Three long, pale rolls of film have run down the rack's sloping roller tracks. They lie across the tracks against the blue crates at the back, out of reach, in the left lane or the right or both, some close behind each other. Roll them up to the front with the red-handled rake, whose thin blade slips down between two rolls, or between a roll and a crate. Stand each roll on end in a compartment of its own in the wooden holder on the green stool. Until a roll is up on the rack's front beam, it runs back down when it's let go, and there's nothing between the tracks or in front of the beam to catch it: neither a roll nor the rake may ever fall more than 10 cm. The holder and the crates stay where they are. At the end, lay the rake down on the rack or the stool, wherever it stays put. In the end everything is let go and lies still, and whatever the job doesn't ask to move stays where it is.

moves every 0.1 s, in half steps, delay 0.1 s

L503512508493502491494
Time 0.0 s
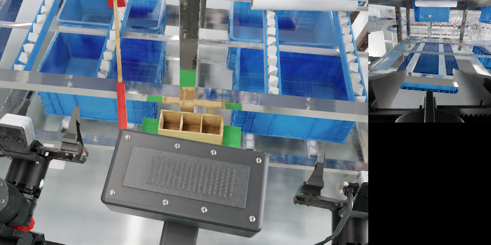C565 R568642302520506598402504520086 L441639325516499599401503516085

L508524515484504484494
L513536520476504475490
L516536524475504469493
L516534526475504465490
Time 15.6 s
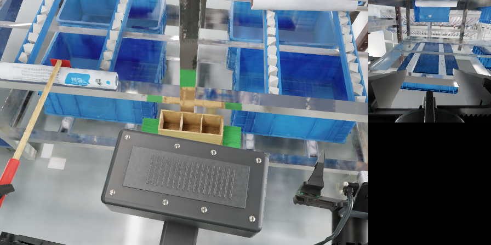C565 R568642302520506598402504520086 L413673296557562554431572490020

hold
hold
hold
L501476510
L501452520
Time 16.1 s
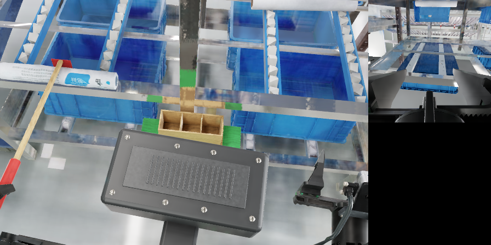C565 R568642302520506598402504520086 L413671296557562554431572490020

L512430541502496500490
L524424555
L535444564502494500490
L538468565502492500490
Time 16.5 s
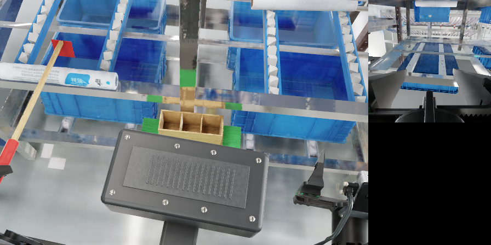C565 R568642302520506598402504520086 L418659305556563554429570492020

L521488546502492500490
L517496548504490501490
L526502557505492503490
L534504568508492503490
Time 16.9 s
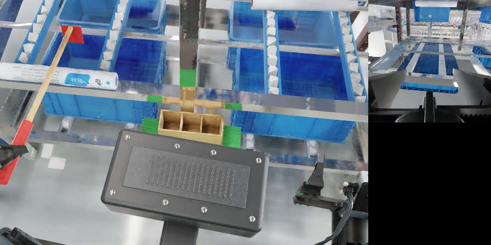C565 R568642302520506598402504520086 L425658313554564555428569491020

L533508572508490501490
L533510572510490501490
L533512574510488503490
L516506554508490503490
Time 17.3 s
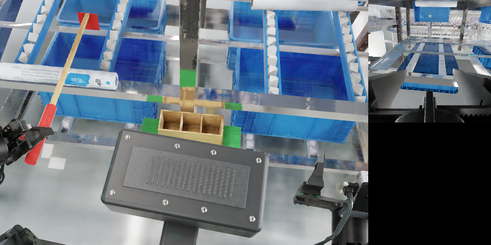C565 R568642302520506598402504520086 L434662323554562557430570491020

L518506554510488503490
L529514559511488505490
L522508551511490505490
L520504556514488502490
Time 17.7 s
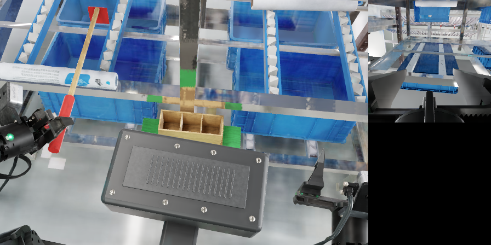C565 R568642302520506598402504520086 L441666331552561560430570489020

L531512560514488502490
L525506551514490502490
L524502555516486502490
L535510560516484502490
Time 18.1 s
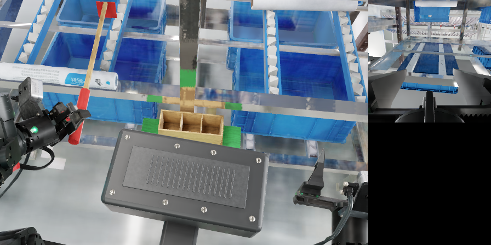C565 R568642302520506598402504520086 L447670336549560563430571488020

L527506551516486500490
L526502553518484499490
L536508555520484499490
L531504548518486497490
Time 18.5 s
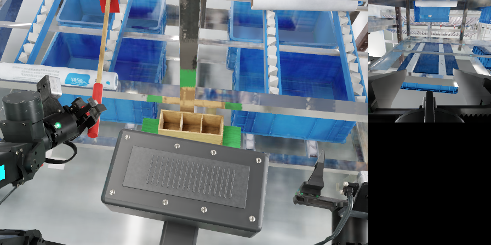C565 R568642302520506598402504520086 L456677342546558567430571486020

L529504550520484497490
L536512553520484497490
L531508546518486497490
L527510545520484495490
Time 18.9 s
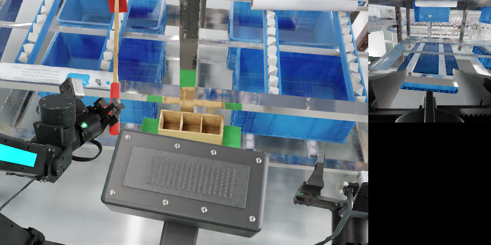C565 R568642302520506598402504520086 L464685348542556572431571485020

L529518544521484495490
L528524540520486495490
L517512534520488495490
L504506528516490496490
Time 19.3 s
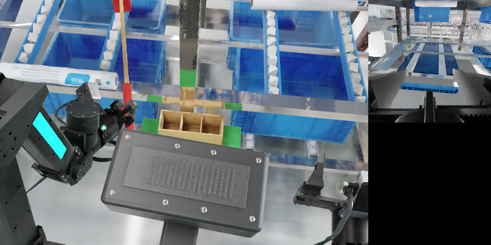C565 R568642302520506598402504520086 L468692351539552576432572485020

L499506520514492496490
L501504518512492496490
L500500516512494496490
L500496516512494496490
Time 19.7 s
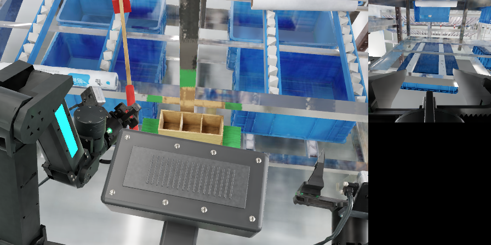C565 R568642302520506598402504520086 L469697352539551577433573485020

L498498514510494497490
L498498512510494499490
L498500512508494499490
L497498510508494499490
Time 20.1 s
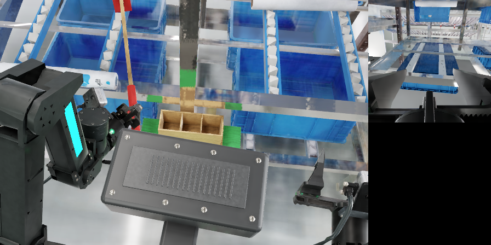C565 R568642302520506598402504520086 L470699354538549578433573486020

L497494508506494497490
L495490507506494497490
L495490507506496497490
L495490507506496497490
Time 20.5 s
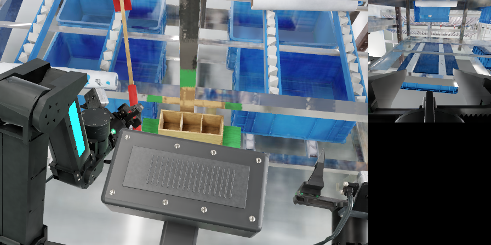C565 R568642302520506598402504520086 L470699354538549579434574487020

L497490507506496497490
L499490506506496499490
L497492507
L499494504
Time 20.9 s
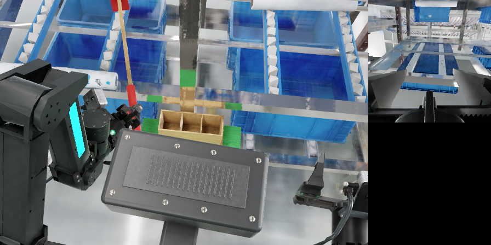C565 R568642302520506598402504520086 L469699354537547580434574486020

hold
hold
hold
hold
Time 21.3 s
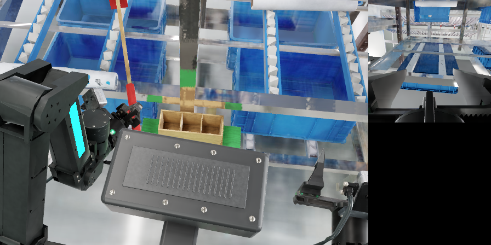C565 R568642302520506598402504520086 L469698354537547580434574487020

hold
L500506502
L499512504
L497516505
L499514506
L501508504502502502525
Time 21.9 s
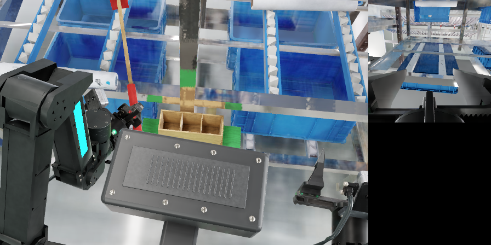C565 R568642302520506598402504520086 L469701355537547581434574487020

L500502502502502502525
L500498500500502502520
hold
L499504496
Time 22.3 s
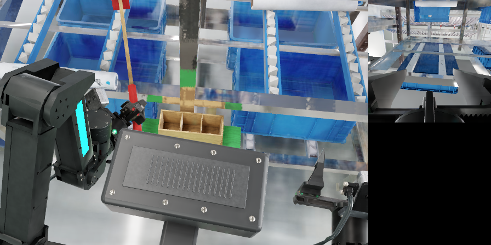C565 R568642302520506598402504520086 L470700356537546581434574488043

L499506496
hold
L488488473
L479474451
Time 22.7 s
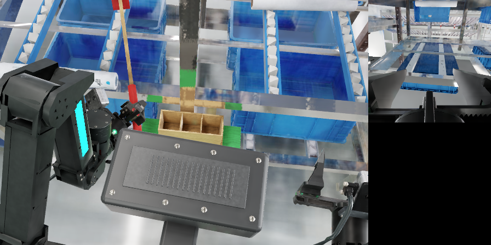C565 R568642302520506598402504520086 L468700352537548580433573487043

L483476466
L484472476505508509500
L479466469505516521500
L480470471502522530500
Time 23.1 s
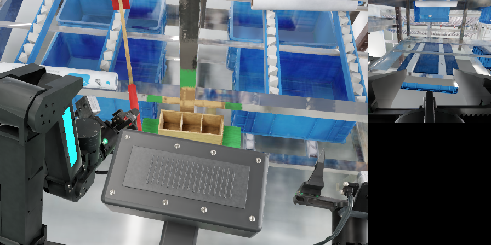C565 R568642302520506598402504520086 L464695347537548580429570491043

L483484482501526536500
L486494490499528538500
L489494494501528538500
L490494497499528536500
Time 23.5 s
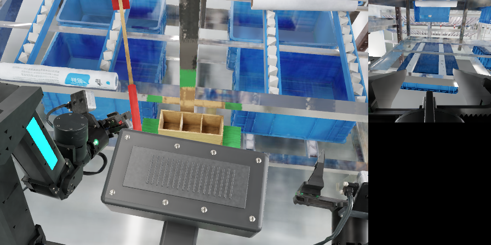C565 R568642302520506598402504520086 L461691345538556574413550507043

L490494499499530536500
L490494501499530536500
L490494501499530536500
L491492505499530536500
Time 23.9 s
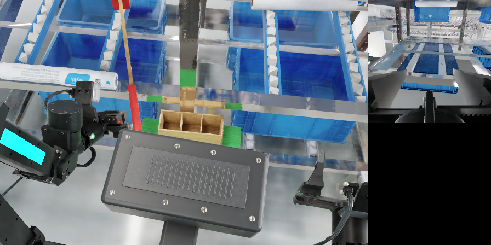C565 R568642302520506598402504520086 L459689346537563568407532521043

L489490508497530537500
L489490508497530535507
L489490508497530535507
L489488508497530535507
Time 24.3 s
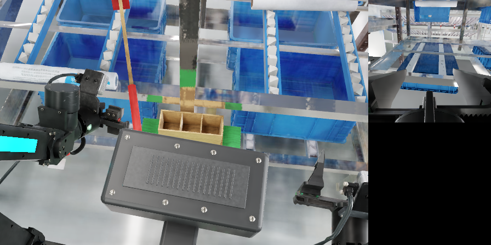C565 R568642302520506598402504520086 L457686348533573560409509540050

L485486510497530535500
L486486512497528535506
L486486512495528535500
L486486512495530535505
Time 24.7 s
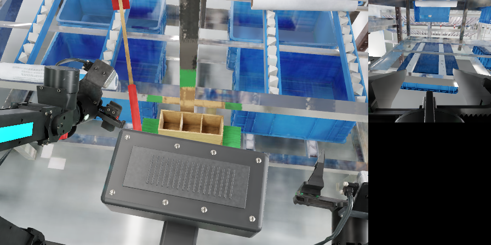C565 R568642302520506598402504520086 L454683351527580553418490556057

L485486510495530535500
L485488510493530533505
L484486512493530533500
L486486512493530533506
